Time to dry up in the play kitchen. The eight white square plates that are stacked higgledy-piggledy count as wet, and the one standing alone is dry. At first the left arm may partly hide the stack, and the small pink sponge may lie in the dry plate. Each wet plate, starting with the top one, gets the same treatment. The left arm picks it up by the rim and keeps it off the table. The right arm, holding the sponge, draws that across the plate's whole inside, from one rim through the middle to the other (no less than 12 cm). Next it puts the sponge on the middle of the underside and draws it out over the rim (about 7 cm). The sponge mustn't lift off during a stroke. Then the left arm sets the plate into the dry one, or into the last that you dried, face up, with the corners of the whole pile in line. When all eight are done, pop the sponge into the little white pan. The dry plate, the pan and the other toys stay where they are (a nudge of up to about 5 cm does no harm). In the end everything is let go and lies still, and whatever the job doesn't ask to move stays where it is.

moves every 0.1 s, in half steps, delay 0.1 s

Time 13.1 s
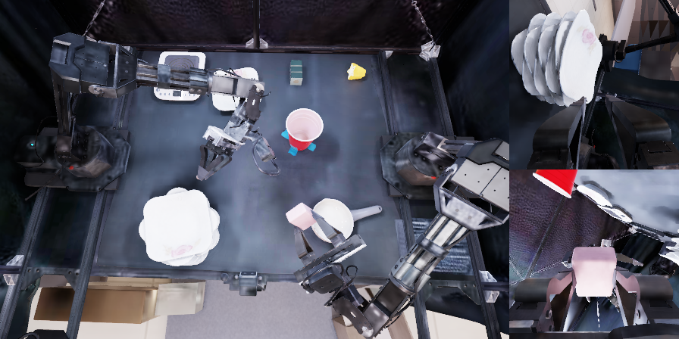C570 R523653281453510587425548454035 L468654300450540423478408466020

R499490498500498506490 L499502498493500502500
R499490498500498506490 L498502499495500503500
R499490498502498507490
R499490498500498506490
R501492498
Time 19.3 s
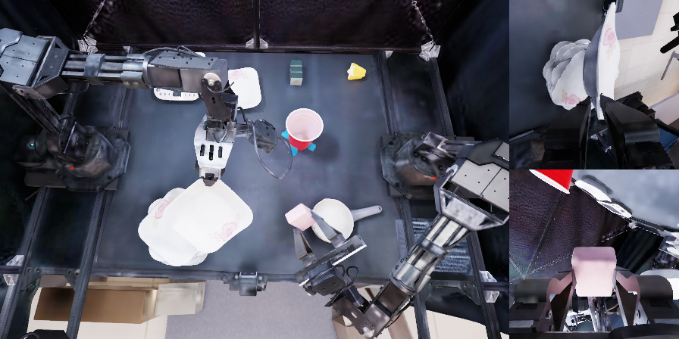C570 R521652280451508587425547453035 L476638293490591459510460409008

R404472523496504499490 L566466540558434448494
R398470531 L565470543554444443494
R400470536 L560476544550454441494
R425476529 L546480534538472453494
R446484520 L538482526527484464494
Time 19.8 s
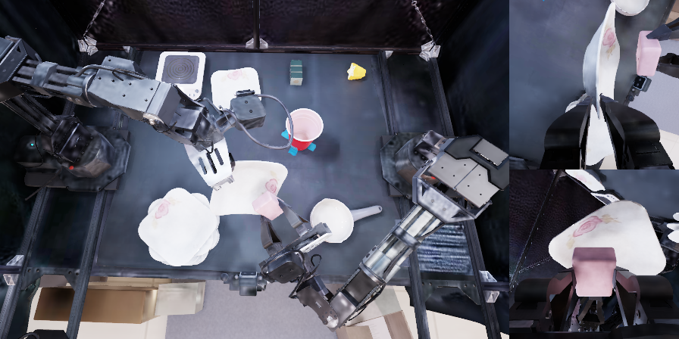C570 R504645286452510587425547453035 L487633300533594502541487410008

R468492510 L526488518517492478494
R483498501 L519490514510494486494
R490502499 L516490511505496491494
R490502499 L512492508504498493494
R492504500 L512494510504496495494
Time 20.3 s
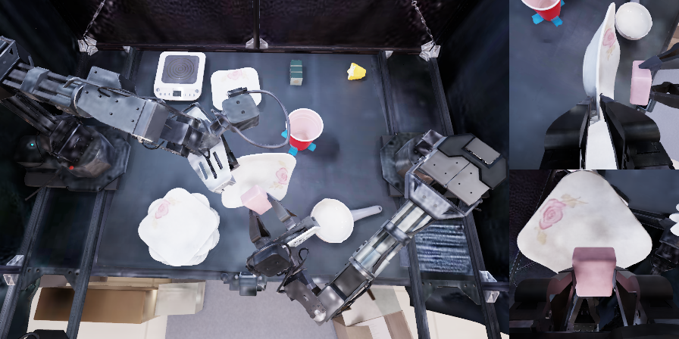C570 R499643287452510587425546453035 L490633301542590511544490411008

R490502499 L512490510502496494494
R494504500 L511494505
R496500501 L509494505
R497500503 L508494502
L504496501
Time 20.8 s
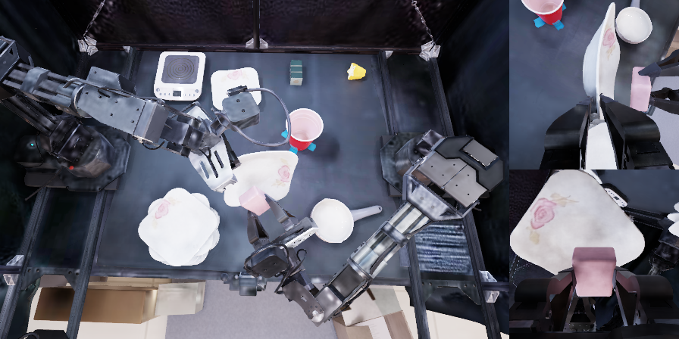C570 R498643287452510587425546453035 L491632302544589512545490411008

L504498501
hold
hold
hold
hold
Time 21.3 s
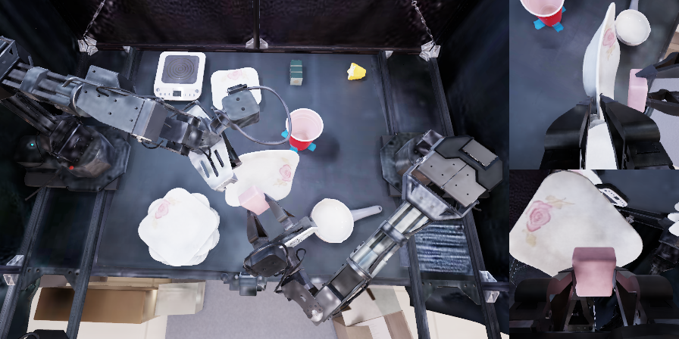C570 R498643287452510587425546453035 L491631302545589512545490411008

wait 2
R497502497
R495504496
R482514489
R470524481499500498490
R460532474
R454536470499498498490
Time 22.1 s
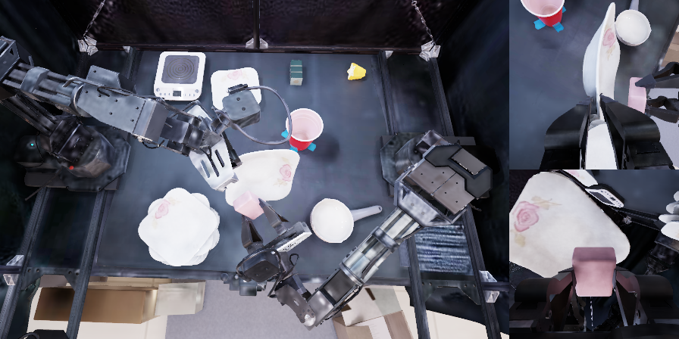C570 R494646285452511587425547453035 L491631302545589512545490411008

R459536484
R465532500499498498490
R473524521
R480520534
R487512530
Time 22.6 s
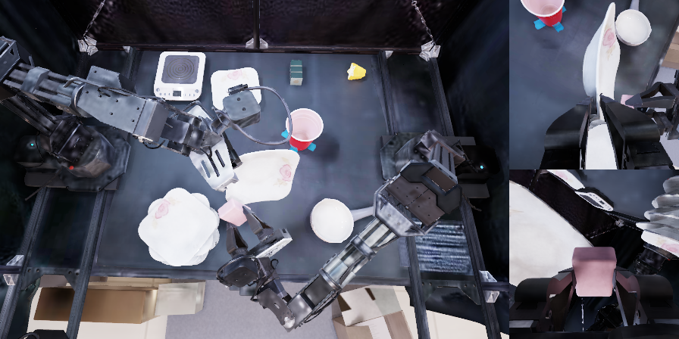C570 R486654284451512586427548452035 L491631302545589513545490411008

R495510524
R504502516
R510494515
R521484523 L499498498
R527476529
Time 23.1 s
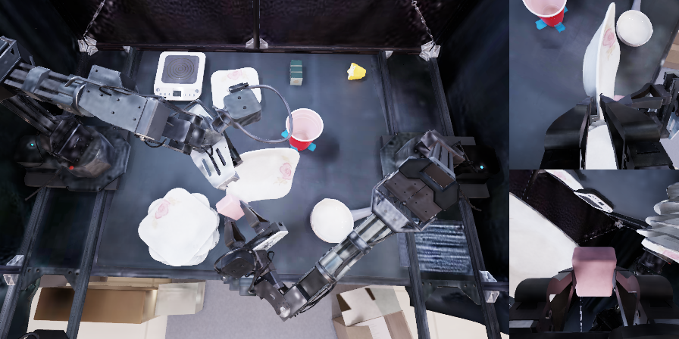C570 R486656287451511586427549452035 L491632303544589513546490412008

R532474534 L498500493
R533474537 L498498493
R534476543 L498498493
R533480551 L496498493
R530482554 L498498493
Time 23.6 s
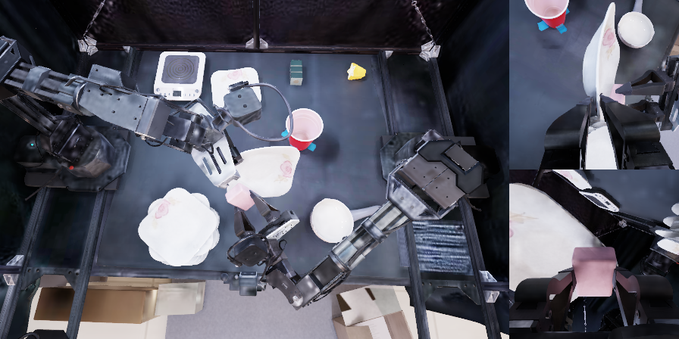C570 R491652292450511586428548451035 L492631304544589514546491412008

R531486561 L498500493
R531486561 L497500495
R532484557 L500498494
R534482549 L499500496
R535480543
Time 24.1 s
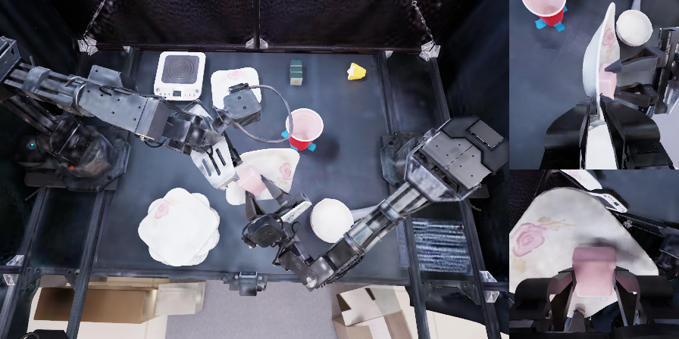C570 R497649300449512585428548450035 L491632303544589513545490411008

R537478538
R539478532
R543474523
R548470514
R550468508
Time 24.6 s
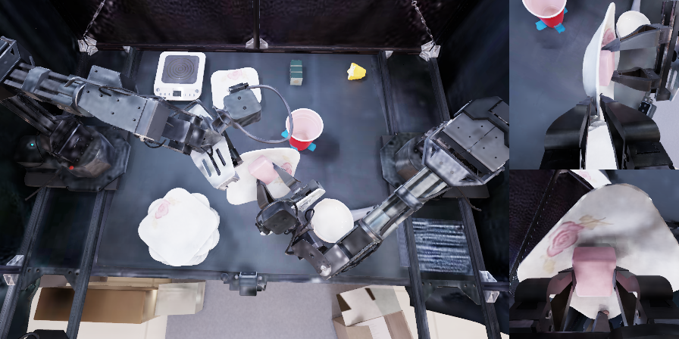C570 R504644304450512586427548451035 L492631303545588513545490411008

R550468508
R548470514
R547472518
R543478523
R542482529
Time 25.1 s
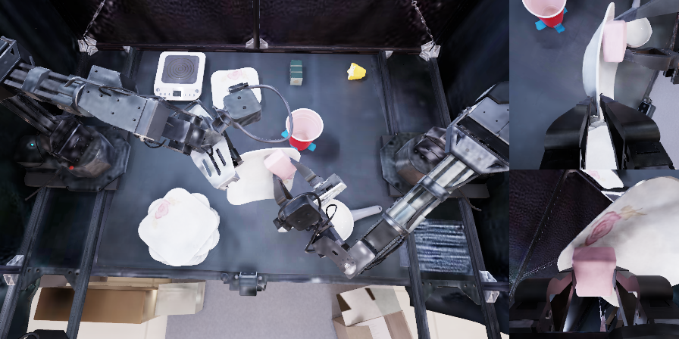C570 R512637305450512586427547450035 L492631303545588513546490412008

R534486526
R527494520
R521494506
R523492494
R540490463496506501490 L493504502493492504494
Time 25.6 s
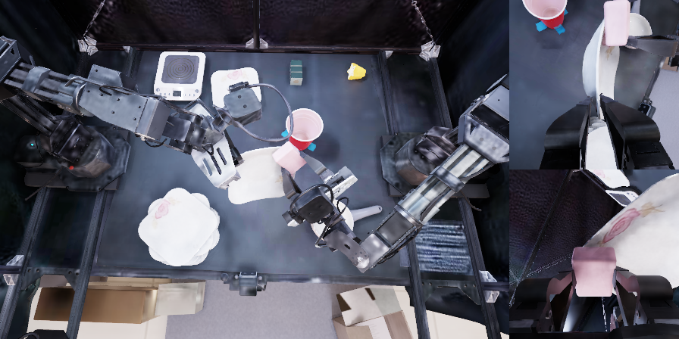C570 R516635307450512586427547451035 L492631303545588513546490412008

R551486438491506504490 L494504507484482504494
R566492415485504508490 L496506522467456507494
R577504405483504510490 L497508539451432511494
R571510418486504506490 L498508551441416517494
R560510436489504503490 L498506551436410519494
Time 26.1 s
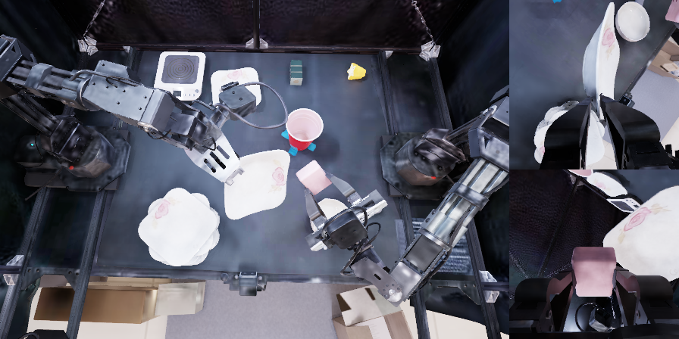C570 R528632294453517587422539451035 L489634301536593501568474431008

R538508463494504500490 L496506543433408523494
R520506481 L496504534433410524494
R509506490 L497506532432410528494
R506506493 L497504532431410530494
R500508494 L499504531431410532494
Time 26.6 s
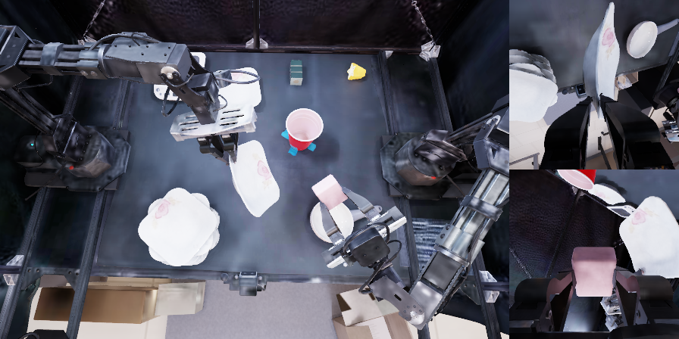C570 R533633288455520587421536451035 L488635305527592473596474506008

R493508494 L502502530430410534494
R467516499496500501490 L503502532429408538494
R440522506491502502490 L505502533426410539494
R409530520487506502490 L508504538426408541494
R394534530486508504490 L511504541423408543494
